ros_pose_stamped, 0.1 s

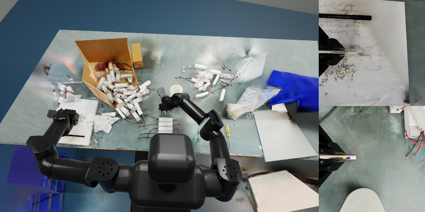R 480 16 25, 19 9 -98, 41 -91 0, 8. L 329 652 50, 1 21 -98, 100 -4 0, 7. Camera 37 37 1213, 36 1 -93, 5 -100 1
right_pose: {position: {x: 0.4795, y: 0.0163, z: 0.0253}, orientation: {x: -0.973, y: -0.207, z: -0.104, w: 0.024}}
right_gripper: {position: 0.0079}
left_pose: {position: {x: 0.3290, y: 0.6518, z: 0.0502}, orientation: {x: -0.716, y: -0.691, z: -0.075, w: 0.071}}
left_gripper: {position: 0.0070}

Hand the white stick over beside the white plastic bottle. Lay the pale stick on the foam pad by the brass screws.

right_pose: {position: {x: 0.4785, y: 0.0158, z: 0.0191}, orientation: {x: -0.973, y: -0.208, z: -0.103, w: 0.021}}
right_gripper: {position: 0.0000}
left_pose: {position: {x: 0.3262, y: 0.6516, z: 0.0400}, orientation: {x: -0.716, y: -0.690, z: -0.072, w: 0.073}}
left_gripper: {position: 0.0000}
